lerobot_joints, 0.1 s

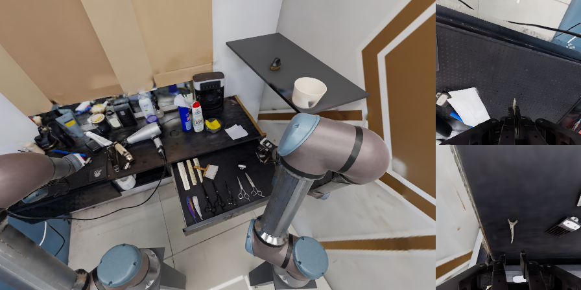R joints 65 -68 141 -195 -66 -32, 544 -287 45, 62 17 -77, -26 96 0, 26. L joints 131 -62 109 -167 -93 6, 431 848 78, 41 29 -87, -58 81 0, 3. Camera -88 -5 921, 62 -2 -78, -3 -100 0
{"right_j1.pos": 65.3, "right_j2.pos": -68.3, "right_j3.pos": 141.1, "right_j4.pos": -194.8, "right_j5.pos": -65.8, "right_j6.pos": -32.2, "right_grip.pos": 29, "left_j1.pos": 131.4, "left_j2.pos": -61.8, "left_j3.pos": 109.4, "left_j4.pos": -167.1, "left_j5.pos": -92.9, "left_j6.pos": 6.0, "left_grip.pos": 4}

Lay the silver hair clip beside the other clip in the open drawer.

{"right_j1.pos": 65.3, "right_j2.pos": -68.3, "right_j3.pos": 141.1, "right_j4.pos": -194.8, "right_j5.pos": -65.8, "right_j6.pos": -32.2, "right_grip.pos": 29, "left_j1.pos": 131.4, "left_j2.pos": -64.4, "left_j3.pos": 108.6, "left_j4.pos": -164.0, "left_j5.pos": -92.8, "left_j6.pos": 6.0, "left_grip.pos": 0}
